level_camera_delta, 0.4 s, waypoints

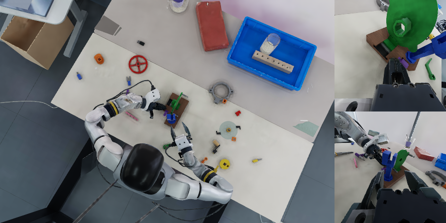R 43 1373 177, -33 19 93, 92 -15 36, 45. L -13 1433 273, 83 55 -6, 20 -40 -89, 0. Camera 1468, 0 98 17, 100 0 0

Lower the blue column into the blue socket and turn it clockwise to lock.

R508481501482468486501 L498506496498500504500
